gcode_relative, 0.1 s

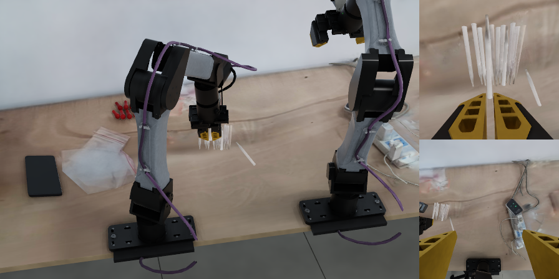R 274 -271 307, 47 0 -88, 0 -100 0, 93. L 270 47 49, 11 -8 -99, -19 -98 6, 6. Camera -795 229 972, 75 -13 -65, -17 -99 0

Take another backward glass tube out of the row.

T2 G91 G1 X-3.4 Y-6.3 Z-1.2 A-0.5 B0.2 C1.8 S1.2
